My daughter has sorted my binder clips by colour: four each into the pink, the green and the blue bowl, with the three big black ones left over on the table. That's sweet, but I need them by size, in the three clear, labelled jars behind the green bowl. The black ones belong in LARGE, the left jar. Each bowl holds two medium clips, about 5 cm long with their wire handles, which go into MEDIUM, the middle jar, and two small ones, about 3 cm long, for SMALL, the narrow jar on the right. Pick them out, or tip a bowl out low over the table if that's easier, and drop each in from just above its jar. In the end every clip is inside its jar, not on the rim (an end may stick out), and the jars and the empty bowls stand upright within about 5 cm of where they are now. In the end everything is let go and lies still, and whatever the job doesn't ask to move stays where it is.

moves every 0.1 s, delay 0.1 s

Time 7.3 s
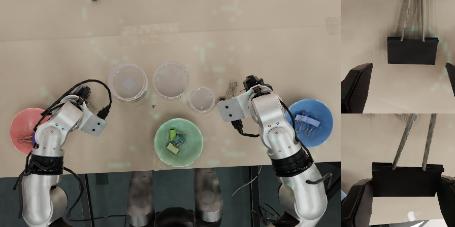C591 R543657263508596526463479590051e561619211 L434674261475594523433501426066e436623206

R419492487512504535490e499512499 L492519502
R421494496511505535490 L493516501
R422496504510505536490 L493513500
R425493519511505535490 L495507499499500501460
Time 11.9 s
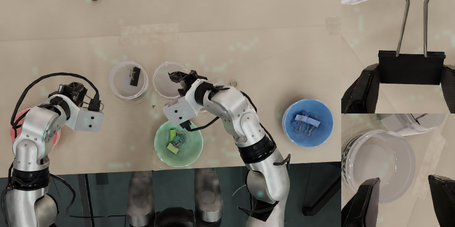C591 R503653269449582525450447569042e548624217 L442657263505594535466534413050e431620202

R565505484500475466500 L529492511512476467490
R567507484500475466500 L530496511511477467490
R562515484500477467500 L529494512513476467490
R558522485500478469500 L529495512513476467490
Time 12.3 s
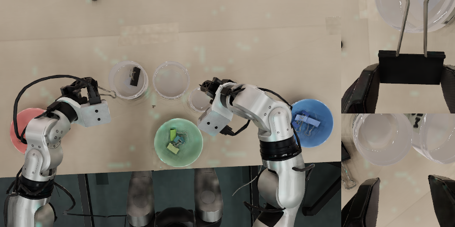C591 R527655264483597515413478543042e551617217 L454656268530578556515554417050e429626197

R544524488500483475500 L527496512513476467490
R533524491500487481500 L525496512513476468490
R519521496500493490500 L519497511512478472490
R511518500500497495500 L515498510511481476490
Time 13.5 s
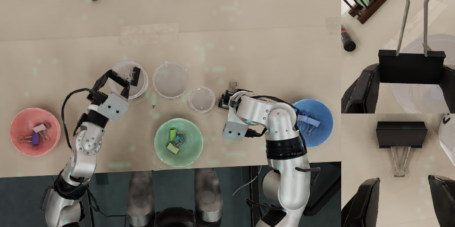C591 R540666261506599516403502525042e553618216 L466657274534542584573544448050e435644194

hold
hold
hold
hold
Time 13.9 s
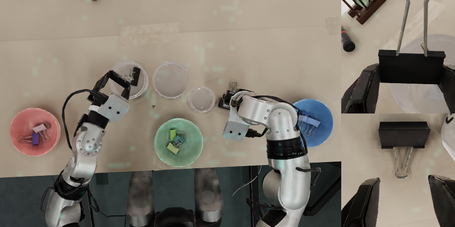C591 R540666261506599515403502526042e553618216 L467657274534542584573544448050e436644194

R500509500500500500493 L501500505
R499519500500500500493 L502500509
R500525501 L502501508
R500524503 L502502503
R502522503 L502501500500501500515
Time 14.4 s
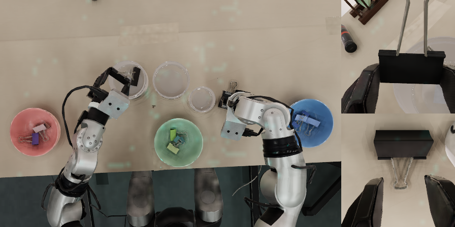C591 R539673261505599515403501525035e552621216 L466657276533542584573545449050e436643195

R504522503 L503500500500501500515
R504518503 L503500500500501500512
R504514502 L502500500
R504507501 L496494496497502503487
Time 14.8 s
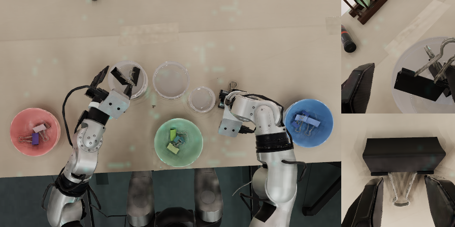C591 R540679262504599515403500525035e549622217 L467657276534542584573545449063e435642195

R502504500 L489489493494503506487
R502504498499500499464 L472483481487507513493
R502503498499500499464 L458480471481510518500
R504503497499500498480 L446486462477511522500
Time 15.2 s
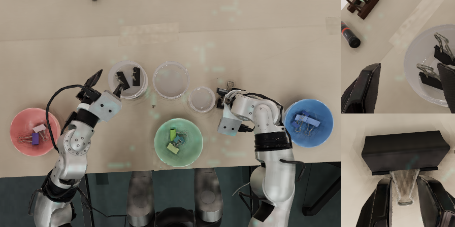C591 R539679263503599516403498525020e548622217 L457650271531557576561549438051e430633193

R504503497499500498480 L445497458475512521500
R504494496499500498480 L442504457475512522500
R503484496 L439504459476512523500
R498468497 L437504459476512523500
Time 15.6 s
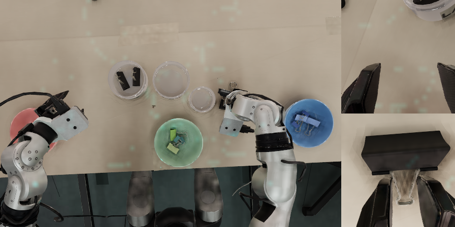C591 R542678262508599515404504526020e550621217 L437649255522584550537540416051e423619187

R492454499501499503490 L434506458476511524500
R491459500501499504490 L438517460477510524500
R491470500501498504490 L443527463478510523500
R493484501501499503490 L458530472482508518500
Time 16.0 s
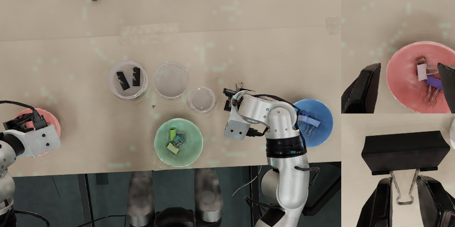C591 R541666261507599514404503526020e552618216 L417654242501597523514522404051e422614184

R495490501 L468528479486505514500
R495494502 L482524489492502507500
R495495502501499503490 L488520494497499503500
R496496502 L493511497
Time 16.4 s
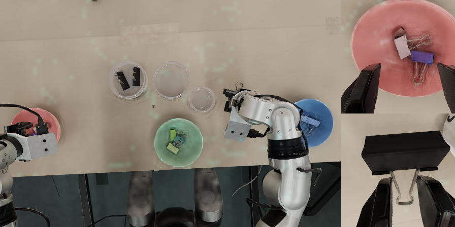C591 R541664261507599514403503526020e553617216 L410662237491599512506512401051e422615185

R496496502 L495505498
R496497502 L496501498
R497498502 L496501498
R498498501 L496500498
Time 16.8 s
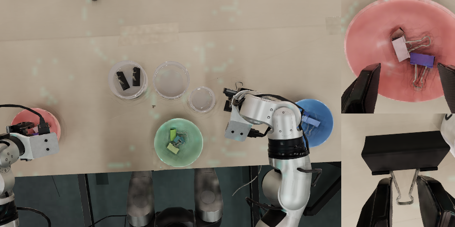C591 R540663262505599515403501526020e552617216 L410664237491599512506512401051e422616185

L496501498
L496501498
L497500499
hold
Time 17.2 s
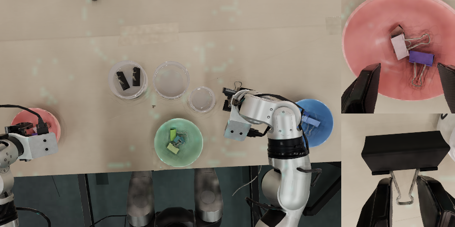C591 R540663262505599515403501525020e552616216 L409664236490599511508512401051e422616184

hold
hold
hold
R495492501504499499490 L494502497498496500472
R490484503507497499490 L489504495496492500472
